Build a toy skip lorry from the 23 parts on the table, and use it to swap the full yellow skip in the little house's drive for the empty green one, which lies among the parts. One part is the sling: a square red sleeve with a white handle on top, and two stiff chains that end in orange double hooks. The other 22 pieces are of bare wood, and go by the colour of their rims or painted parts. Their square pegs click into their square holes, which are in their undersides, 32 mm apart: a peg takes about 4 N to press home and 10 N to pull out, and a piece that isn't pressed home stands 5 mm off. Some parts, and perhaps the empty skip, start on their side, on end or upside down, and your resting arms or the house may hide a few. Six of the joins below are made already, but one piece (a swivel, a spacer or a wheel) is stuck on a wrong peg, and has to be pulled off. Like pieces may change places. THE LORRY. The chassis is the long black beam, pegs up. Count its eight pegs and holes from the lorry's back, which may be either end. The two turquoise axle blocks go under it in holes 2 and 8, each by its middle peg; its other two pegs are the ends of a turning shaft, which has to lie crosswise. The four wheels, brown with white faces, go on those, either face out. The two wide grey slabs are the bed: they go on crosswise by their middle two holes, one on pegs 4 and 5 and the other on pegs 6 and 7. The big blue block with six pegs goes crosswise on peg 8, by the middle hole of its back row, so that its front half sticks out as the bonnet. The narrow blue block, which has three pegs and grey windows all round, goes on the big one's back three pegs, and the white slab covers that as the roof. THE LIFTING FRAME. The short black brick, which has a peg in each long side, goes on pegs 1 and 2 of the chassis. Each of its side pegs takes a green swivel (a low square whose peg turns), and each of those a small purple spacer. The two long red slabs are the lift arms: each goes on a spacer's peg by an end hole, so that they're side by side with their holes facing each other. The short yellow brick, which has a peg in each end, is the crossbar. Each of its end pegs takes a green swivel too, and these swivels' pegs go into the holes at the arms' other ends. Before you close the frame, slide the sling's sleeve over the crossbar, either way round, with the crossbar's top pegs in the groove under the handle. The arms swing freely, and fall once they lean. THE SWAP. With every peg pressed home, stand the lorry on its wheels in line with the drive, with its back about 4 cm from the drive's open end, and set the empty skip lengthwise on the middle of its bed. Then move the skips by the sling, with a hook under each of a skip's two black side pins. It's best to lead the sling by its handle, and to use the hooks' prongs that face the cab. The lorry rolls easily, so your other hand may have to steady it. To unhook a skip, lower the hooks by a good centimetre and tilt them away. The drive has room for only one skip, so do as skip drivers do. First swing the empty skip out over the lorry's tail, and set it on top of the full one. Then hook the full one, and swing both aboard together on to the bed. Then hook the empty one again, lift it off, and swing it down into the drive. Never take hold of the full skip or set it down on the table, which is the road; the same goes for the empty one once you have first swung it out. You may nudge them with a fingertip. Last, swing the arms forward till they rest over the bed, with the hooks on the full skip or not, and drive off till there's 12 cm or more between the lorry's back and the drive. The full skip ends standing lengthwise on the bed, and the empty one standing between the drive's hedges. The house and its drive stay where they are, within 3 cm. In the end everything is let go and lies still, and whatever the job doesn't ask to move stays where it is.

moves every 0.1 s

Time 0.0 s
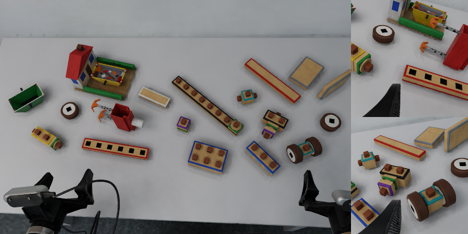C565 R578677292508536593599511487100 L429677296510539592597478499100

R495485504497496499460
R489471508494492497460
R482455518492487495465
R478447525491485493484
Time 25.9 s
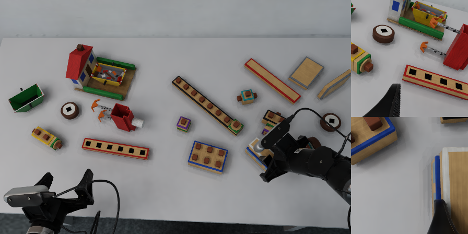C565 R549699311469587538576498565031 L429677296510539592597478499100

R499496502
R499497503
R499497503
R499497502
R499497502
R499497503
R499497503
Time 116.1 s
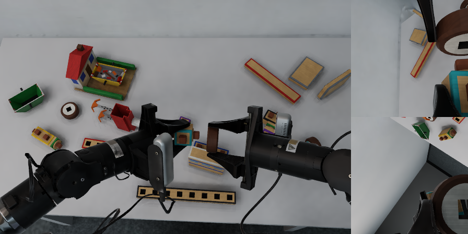C565 R510637301417541538492559420051 L499639305577545545495575434031

L502501500
L502501500
L502501500
L502501500
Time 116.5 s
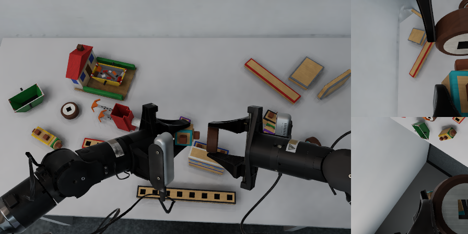C565 R510637301417541538492559420051 L499639306577546545494574433031

hold
hold
hold
hold
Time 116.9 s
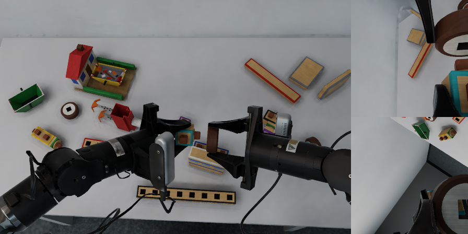C565 R510637301417541538492559420051 L500639306577546544494574433031

L503500499498500500490
L505500498
L507501496496501500490
L508501495497501501490
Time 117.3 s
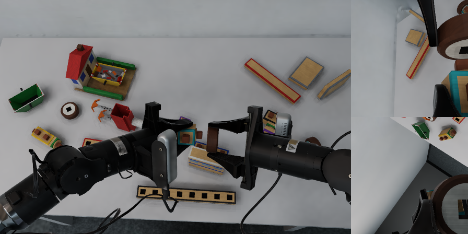C565 R510637301417541538492559420051 L501639305577547543494572431031

L507501496
L506501497
L504501498
L504501499
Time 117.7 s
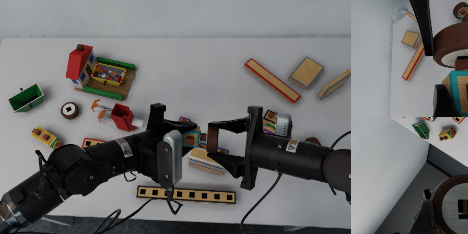C565 R510637301417541538492559420051 L502640305577549542493571430031

L503500499
L502499500
L502498500
L502498500
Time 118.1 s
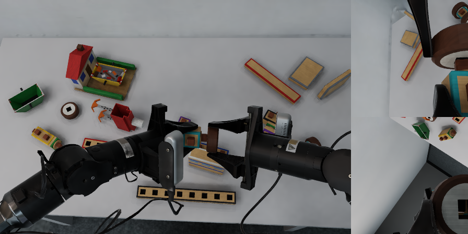C565 R510637301417541538493559420051 L503640304576549542493571430031

L501498500
L501498500
L501498500
hold
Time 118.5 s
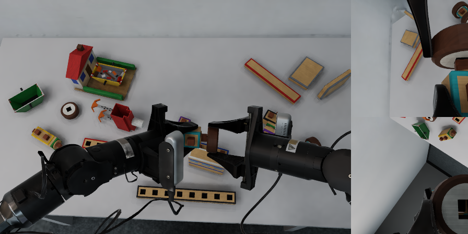C565 R510637301417541538493559420051 L503640304576549542492571430031

hold
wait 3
L500499498502500499490
L500499497504500499490
L499500497503500499490
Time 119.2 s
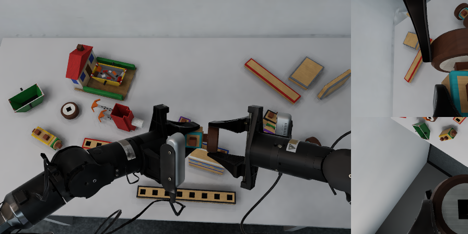C565 R510637302417541538492559420051 L504639304577547543493573432031

L497500498
L496500498
L496500498
L496500498
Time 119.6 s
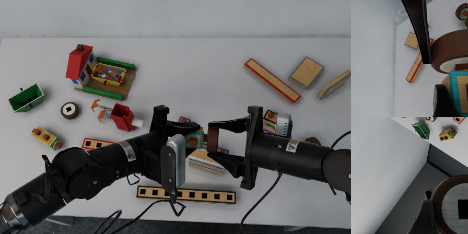C565 R510637301417541538492559420051 L504639304577547543493573433031

L497500498
L498500499
hold
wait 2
R499500500500499500490 L501500499
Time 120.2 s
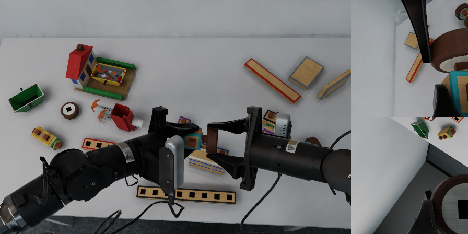C565 R510637301417541537493559420051 L503639304577547543493574433031

R498500499 L504500499
R498500498499499500490 L506499498
R497500497499498501490 L508499497500501500490
R496499497 L510499497500502499490
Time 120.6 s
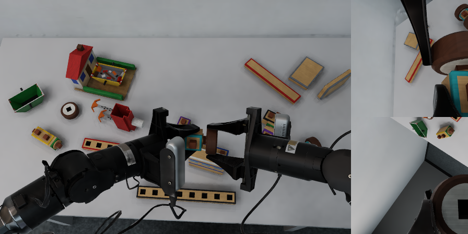C565 R509637300417541537494559419051 L504639303577547543494573432031

R496499498499498501490 L511499498
R496499497 L512499497500503500490
R495498497498498501490 L514498497
R496498497 L513499497
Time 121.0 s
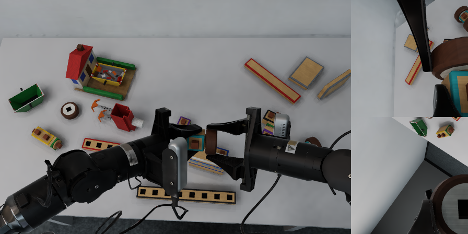C565 R509637300416541536494559420051 L505639303577547543493573432031

R496497497 L511499497
R496497496 L510499497
R496497496 L510499497
R496497496 L510499497
R496497496 L510499497
R496497496 L510499497
R496497496 L510499497
R498497498499499501490 L507499498
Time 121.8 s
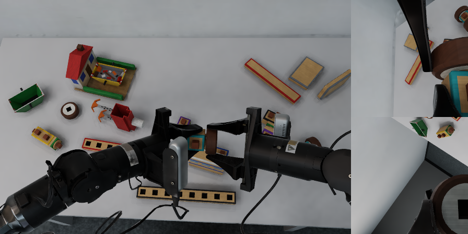C565 R509637300416541536494559419051 L505639303577547543493573432031

R499497499 L504499499500501500490
R499497499500500501490 L504500499
R500497499 L501500500
R501498500500500500490 L498500501500500500490
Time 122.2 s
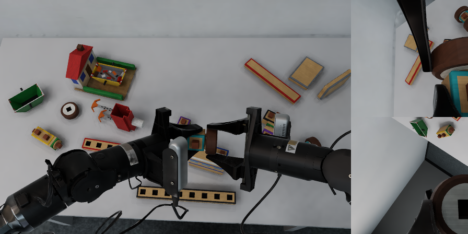C565 R509637300416541536494559419051 L505639303578547543493573432031

L498500502
R501499501500501500490 L497501502
R502499502 L496501502500499501490
R502500502 L496501502
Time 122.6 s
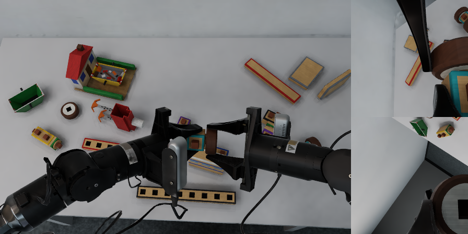C565 R509637300416541536493559419051 L505639303578546542493573432031

R502500502 L496501502
R502500502 L497501501
R502500502 L497501501
R502501502 L497501501
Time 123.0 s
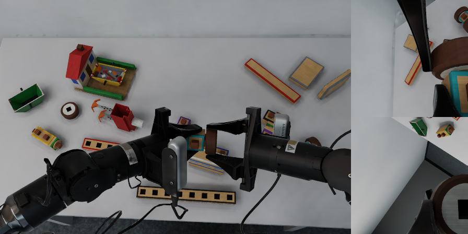C565 R509637300416541536494558419051 L505639303578547542493573432031

R502500502 L497501502
R502500502 L497501502
R502500502 L497501502
R500499501 L499501501
R499498500500499501490 L501500500499500500490
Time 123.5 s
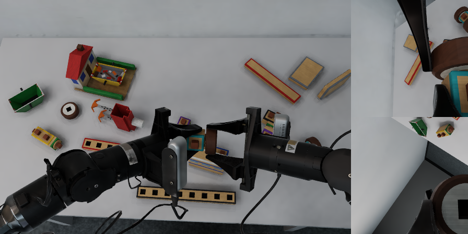C565 R509637300416541536493558419051 L505639303578547542494573432031

R499498500
hold
L500500500500500500528
L500500500500500500528
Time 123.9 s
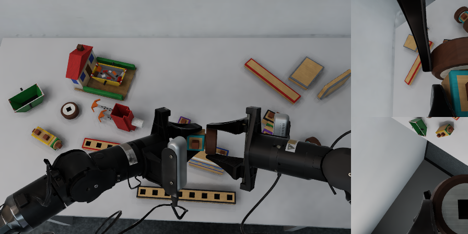C565 R509637301416541536494558419051 L505639303578546543494573432045

R499498499 L500500500500500500522
R499498498 L501502501
R499497498 L501502501
R499498498 L501502501
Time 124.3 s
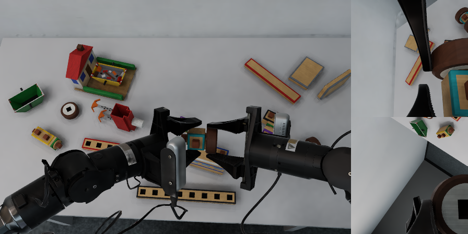C565 R509637301416541536494558419051 L504639303578546543494573432057

R499498498 L501502501
R499498499 L495498497
R499498499 L489494493
R499498499 L481489488
